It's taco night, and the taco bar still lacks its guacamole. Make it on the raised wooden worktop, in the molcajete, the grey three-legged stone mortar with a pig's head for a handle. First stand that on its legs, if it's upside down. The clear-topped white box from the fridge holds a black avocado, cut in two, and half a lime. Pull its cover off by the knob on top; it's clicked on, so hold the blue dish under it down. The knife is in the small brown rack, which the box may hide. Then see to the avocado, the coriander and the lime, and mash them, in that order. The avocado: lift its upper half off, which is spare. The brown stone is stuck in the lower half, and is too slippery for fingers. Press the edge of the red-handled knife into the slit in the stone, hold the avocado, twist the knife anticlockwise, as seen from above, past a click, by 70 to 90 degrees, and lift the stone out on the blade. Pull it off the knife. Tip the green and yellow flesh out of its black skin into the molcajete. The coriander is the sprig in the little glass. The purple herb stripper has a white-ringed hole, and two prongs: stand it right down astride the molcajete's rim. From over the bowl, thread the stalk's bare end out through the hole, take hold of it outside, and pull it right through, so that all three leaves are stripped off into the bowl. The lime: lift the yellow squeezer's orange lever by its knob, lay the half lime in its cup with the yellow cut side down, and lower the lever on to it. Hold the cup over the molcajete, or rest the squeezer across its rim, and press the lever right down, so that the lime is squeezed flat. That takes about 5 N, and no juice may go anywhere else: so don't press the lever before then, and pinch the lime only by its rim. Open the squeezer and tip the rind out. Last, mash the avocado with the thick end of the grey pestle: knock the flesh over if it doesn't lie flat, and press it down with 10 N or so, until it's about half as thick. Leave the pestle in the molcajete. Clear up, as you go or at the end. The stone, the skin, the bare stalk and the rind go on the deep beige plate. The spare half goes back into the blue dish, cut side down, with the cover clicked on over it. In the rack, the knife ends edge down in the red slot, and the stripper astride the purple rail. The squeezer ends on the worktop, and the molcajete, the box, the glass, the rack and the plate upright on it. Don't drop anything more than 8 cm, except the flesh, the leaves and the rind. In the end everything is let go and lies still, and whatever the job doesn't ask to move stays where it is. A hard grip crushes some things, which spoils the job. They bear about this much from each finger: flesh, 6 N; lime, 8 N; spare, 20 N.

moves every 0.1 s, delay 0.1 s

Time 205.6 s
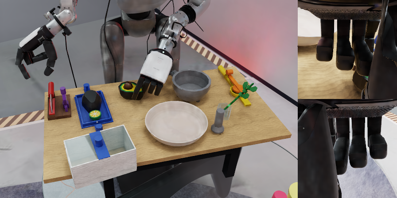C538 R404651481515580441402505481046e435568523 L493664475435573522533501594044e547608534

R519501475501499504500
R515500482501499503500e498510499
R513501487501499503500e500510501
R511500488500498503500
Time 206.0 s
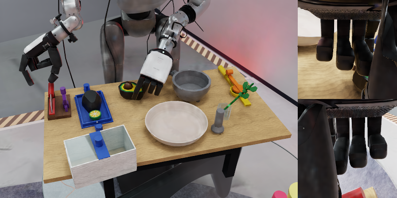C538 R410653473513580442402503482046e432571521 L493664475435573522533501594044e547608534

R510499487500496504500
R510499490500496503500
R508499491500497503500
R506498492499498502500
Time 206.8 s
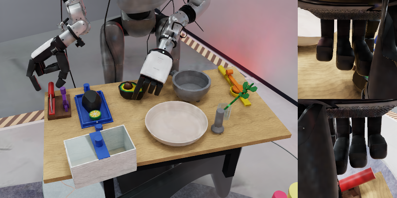C538 R417654468514581443402502478046e432576520 L493664475435573522533501594045e547608534

R502497494499498502500e504504504
R499497495e505503505
R498496495
R497496495
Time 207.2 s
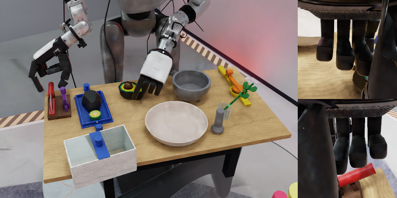C538 R418655468515581444403502477046e433578521 L493664475435573522533501594045e547608534

R497495495
R497495495
R498496496
R498498498
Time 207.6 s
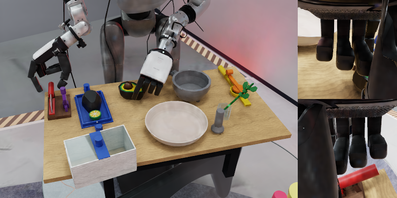C538 R418654467515581443403501476046e433578521 L493664475435573522533501594045e547608534

hold
hold
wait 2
R500505501
R500510501 L500501500
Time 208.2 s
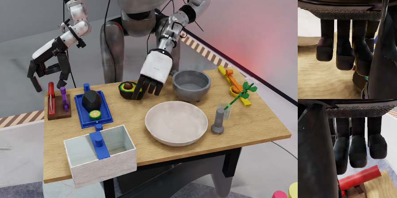C538 R418654466514581443403500476046e433578521 L493664475435573522533501594045e547608534

R500509502
R500510503
R501510503
R501511503
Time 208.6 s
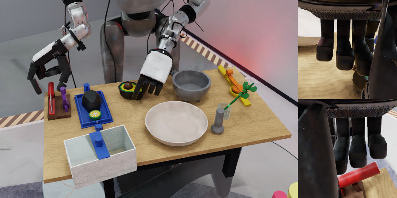C538 R417656466514580442403499476046e433581521 L493664475435573522533501594045e547608534

R501510503e506509504
R501510503e507509504
R501510502
R499507501
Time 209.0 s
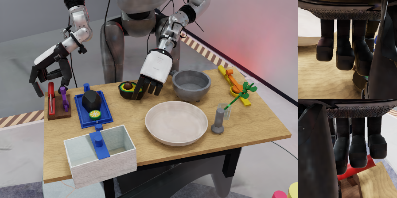C538 R418660466514580442403500477046e435584522 L493664475435573522533502594045e547608534

R500504501501500501460
R501502502501500500460
R501502502501500500488
R501501502501500500492
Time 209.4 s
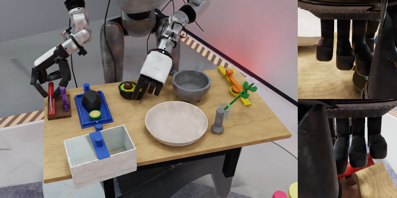C538 R417661466513580442403499477016e435585522 L493664475435573522533502594045e547608534

R501501502501500500492
R501501502501500500492
R501501501
hold
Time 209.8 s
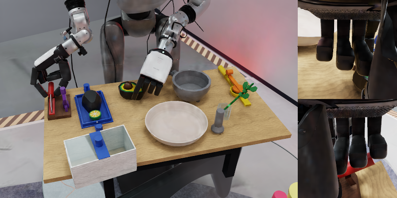C538 R417661467513581442403499477016e435585522 L493664475435573522533502594045e547608534

hold
hold
R500493501
R500484500
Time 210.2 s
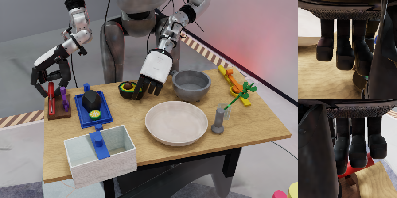C538 R418660467513581443403499477016e435584522 L493664475435573522533502594045e547608534

R500467499
R500454496
R504456484496493500492
R509464470494486499492
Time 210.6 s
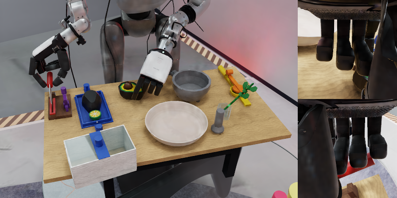C538 R417651469513583446403500476016e434574522 L493664475435573522533502594045e547608534

R513476461493480497492
R514481460493478497492
R514484461493478498492
R513486463493478499492
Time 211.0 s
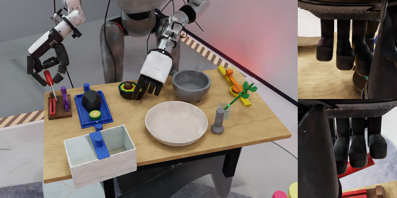C538 R422644459529580447411503455016e431566518 L493664475435573522533502594045e547608534

R513487465494478499492
R514488467494477499492
R515488469494477499492
R517488470493477500492
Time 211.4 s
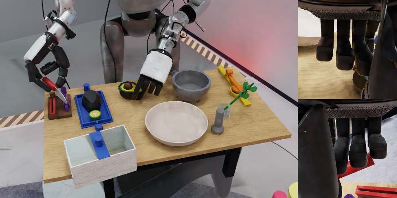C538 R428641449545577454426503432016e428564513 L493664475435573522533502594045e547608534

R519488473493477500492
R521489475493477500492
R525489480493477500492
R529489484494478500492
